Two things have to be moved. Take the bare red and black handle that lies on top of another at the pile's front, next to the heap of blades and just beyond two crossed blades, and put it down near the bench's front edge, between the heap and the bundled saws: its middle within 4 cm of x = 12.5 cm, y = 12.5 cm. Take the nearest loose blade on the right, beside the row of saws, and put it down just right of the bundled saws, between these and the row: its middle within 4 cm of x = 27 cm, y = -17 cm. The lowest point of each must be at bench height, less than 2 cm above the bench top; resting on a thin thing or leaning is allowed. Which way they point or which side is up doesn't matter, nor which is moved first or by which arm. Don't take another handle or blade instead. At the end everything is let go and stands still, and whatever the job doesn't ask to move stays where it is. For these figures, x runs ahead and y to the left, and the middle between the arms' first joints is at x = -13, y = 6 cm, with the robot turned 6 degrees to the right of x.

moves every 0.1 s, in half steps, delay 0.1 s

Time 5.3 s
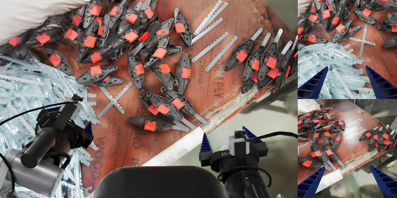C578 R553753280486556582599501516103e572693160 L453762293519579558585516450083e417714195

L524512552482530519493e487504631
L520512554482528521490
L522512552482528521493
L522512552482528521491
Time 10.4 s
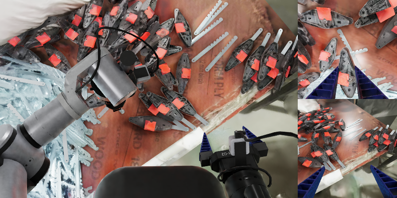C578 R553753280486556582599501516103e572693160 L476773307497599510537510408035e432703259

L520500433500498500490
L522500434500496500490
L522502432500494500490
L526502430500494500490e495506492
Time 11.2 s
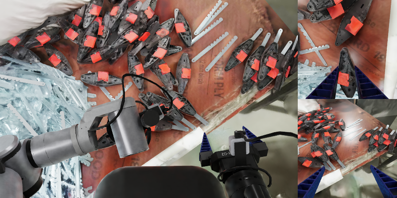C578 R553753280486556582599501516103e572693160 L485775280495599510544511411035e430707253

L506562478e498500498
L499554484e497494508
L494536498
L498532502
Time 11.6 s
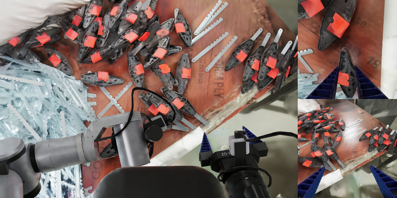C578 R553753280486556582599501516103e572693160 L486785275496599509544510411035e430708252

L498520500500498500520
L498508498500498500520
L500502500500498500516
hold
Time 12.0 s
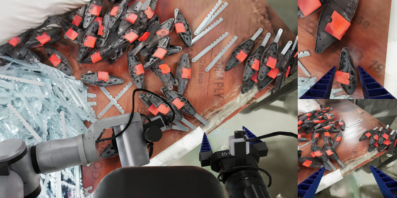C578 R553753280486556582599501516103e572693160 L486788275496599510544511411052e431709251

hold
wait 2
L500470498
L500440500
L503410506e489464539
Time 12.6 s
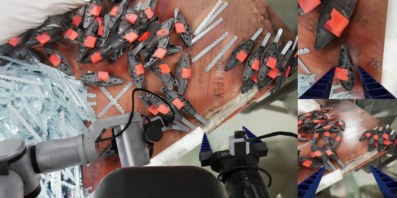C578 R553753280486556582599501516103e572693160 L486784274495600508545510411053e430708252

L502396506e490454549
L503434510
L503480508
hold
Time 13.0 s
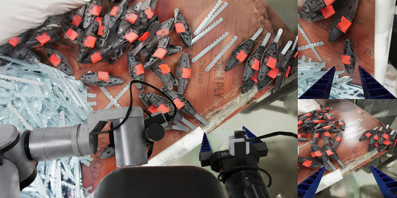C578 R553753280486556582599501516103e572693161 L486769275496599509545510411053e429702259

hold
R514506527494510502489
R526512552486520503489
R523504556490518503494
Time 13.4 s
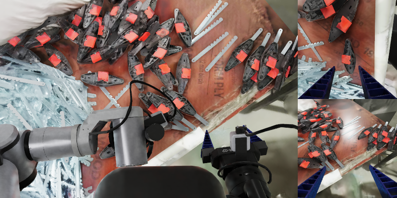C578 R555755283490560580599502511096e570697164 L486769275496599509545510411053e429702259

R521506558492518503489e508558569
R525516562488520505489e515562588
R516512555490514503494
R513514557490518503488
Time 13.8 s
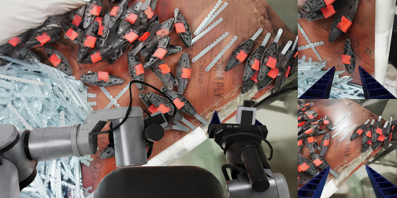C578 R560758294499566575600505497083e570710179 L486769275496599509545510411053e429702259

R513522563486522503489e508544603
R507516557490518503494e528530595
R503520556488516501489
R501530560484520505489
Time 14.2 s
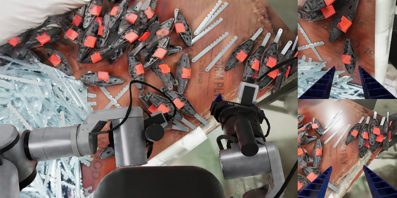C578 R562762305508573568598507481069e570718198 L486769275496599509545510411053e429702259

R500518552490516505495e507510585
R498522548488518503490e513502587
R493532556482522503491
R491520541490514503495
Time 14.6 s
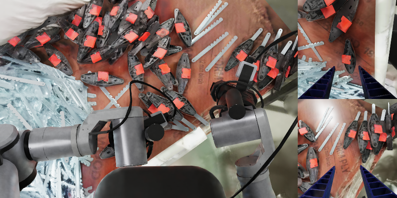C578 R562767316515580558594507466055e569720216 L486769275496599509545510411053e429702259

R491522539490516503490e500488572
R488534547482526505490e496480600
R489520539488514501495
R485522533490512501490
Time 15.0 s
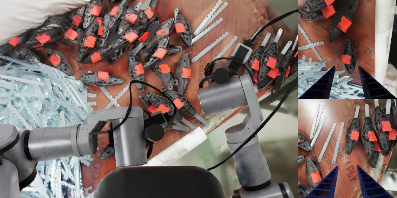C578 R560773325520586547588506453044e566718234 L486769275496599509545510411053e429702259

R481528533486518503491
R481524535488516503495e494466576
R492514519494510502500e518474548
R499510516494506500490
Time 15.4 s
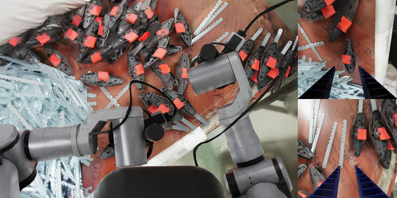C578 R556777331522590538582504443035e562714247 L486769275496599509545510411053e429702259

R491514517492508501491
R489512517494508502495
R491510513496506502500e499478532
R493508509496506502500e508478529
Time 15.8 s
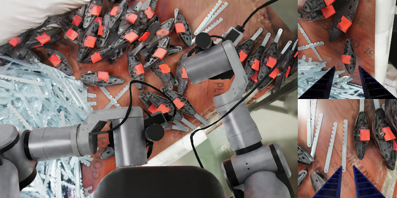C578 R554780334523592533579502438026e561710253 L486769275496599509545510411053e429702259

R501506510
R497506510498504500500
R495506508496506500500
R493506509
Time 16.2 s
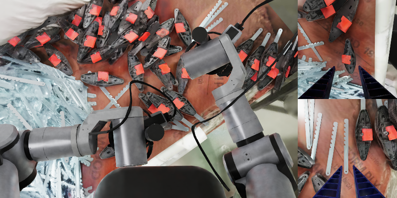C578 R554781336524592530576501436025e561707258 L486769275496599509545510411053e429702259

R495504508498502502500e504482520
Re509488513
R506498502
hold
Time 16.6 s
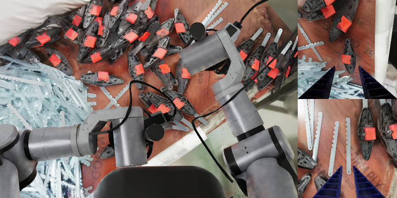C578 R553782337524593528575501434025e561704261 L486769275496599509545510411053e429702259

hold
R502504500
R504508500
R506512500500502498500
R506512500
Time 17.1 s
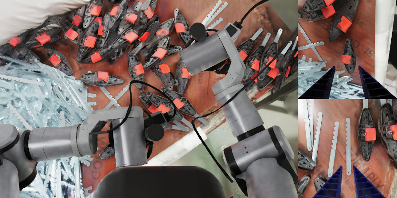C578 R554783337524593529575501434025e561704261 L486769275496599509545510411053e429702259

R502512500
R502510502e509490511
R500506502e511488511
R508504505
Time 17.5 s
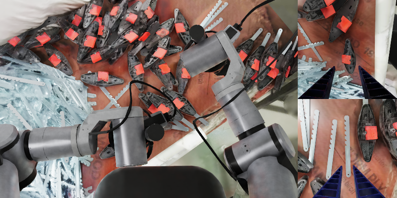C578 R554785337524593528575501433025e561703261 L486769275496599509545510411053e429702259

R504508502
R504510502
R502510504
R500510504
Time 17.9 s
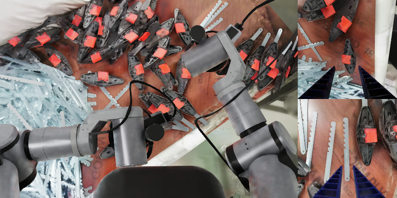C578 R555787338525593529575500434025e562703262 L486769275496599509545510411053e429702259

R500508502
R500508502
R502508504e501488512
R500506502e503488512
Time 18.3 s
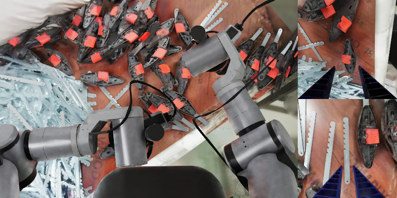C578 R555789338525593528575501434025e561702263 L486769275496599509545510411053e429702259

R506504502
R502506502
R500500500
R500500500
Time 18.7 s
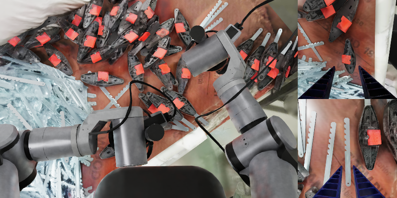C578 R556789339525592529575500434025e561700264 L486769275496599509545510411053e429702259

hold
hold
R498502500500500500475
R498504500500500500475
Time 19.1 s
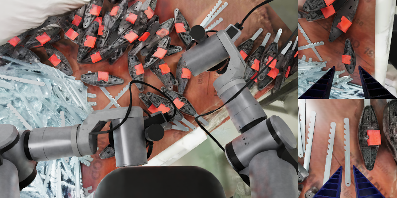C578 R556789339525592529575500434018e561700264 L486769275496599509545510411053e429702259

R498504498500500500489
R498504498500500500490
R496490500500500500490
R494476502500500500490
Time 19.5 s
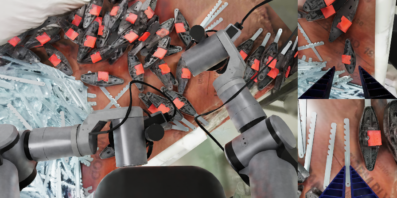C578 R556789339525592529575500434011e561700265 L486769275496599509545510411053e429702259

R498452504
R500438502
R500460504
R498488502
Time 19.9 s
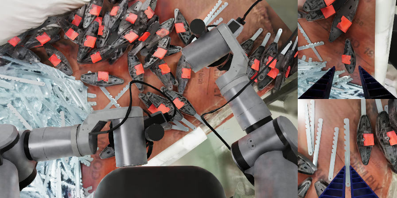C578 R555780339525592529575500434011e564700264 L486769275496599509545510411053e429702259

hold
hold
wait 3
R490502473500486502490
R480502444500474502490
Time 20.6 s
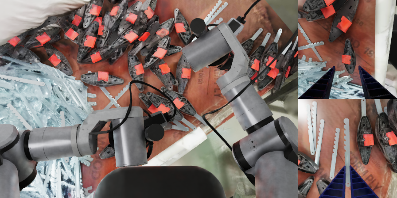C578 R555779339524592530576501435011e566701263 L486769275496599509545510411053e429702259

R482504448498478500490
R476500452500476500490
R475500442500470500490
R480504448498476500490
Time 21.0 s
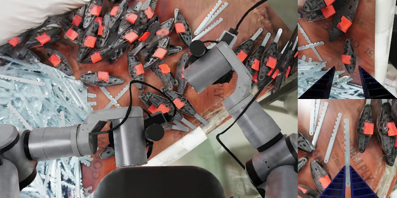C578 R551779328519593533587500450011e573706254 L486769275496599509545510411053e429702259

R480506452500480500490
R477508442500476500490
R484510455498482500490
R490526473
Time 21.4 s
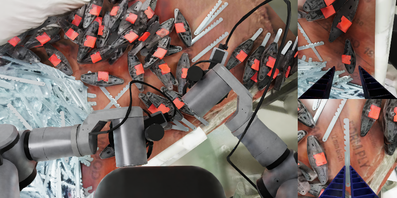C578 R547781317513593535593500464011e579709247 L486769275496599509545510411053e429702259

R492546477
R494546479
R497530492
R498514500500500500518
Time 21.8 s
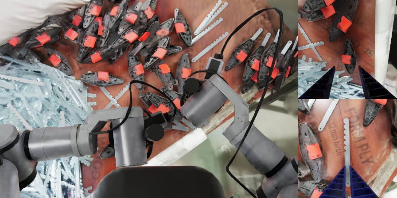C578 R546788313512593535594500466011e579711243 L486769275496599509545510411053e429702259

R498506498500500500518
R498502500500500500513
hold
hold
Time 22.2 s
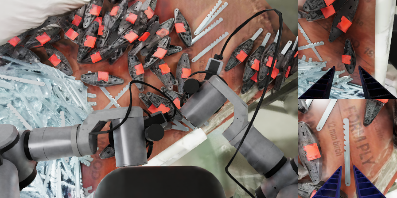C578 R546789313513593535594500466027e578711243 L486769275496599509545510411053e429702259

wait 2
R500470500
R500440500
R500410506e511492507
R498394506e509488513
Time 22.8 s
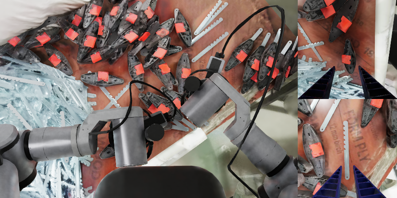C578 R546781312513593534594499466027e580710244 L486769275496599509545510411053e429702259

R495432508
R497478508
hold
hold
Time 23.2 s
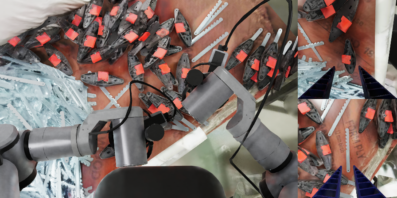C578 R545771313512593535594500466027e580709246 L486769275496599509545510411053e429702259

hold
hold
hold
hold
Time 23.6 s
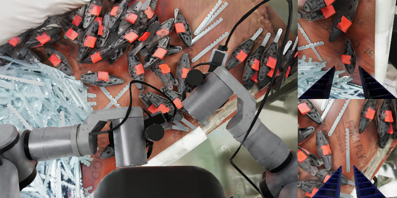C578 R545770313512593535594500466027e580709246 L486769275496599509545510411053e429702259

hold
hold
hold
hold
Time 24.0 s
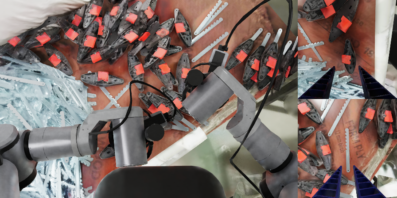C578 R545770313512593535594500466027e580709246 L486769275496599509545510411053e429702259

hold
hold
hold
hold
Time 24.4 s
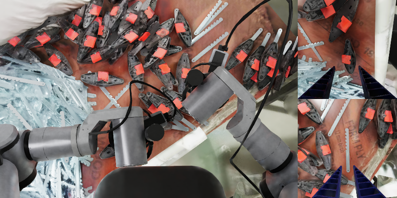C578 R545770313512593535594500466027e580709246 L486769275496599509545510411053e429702259

done
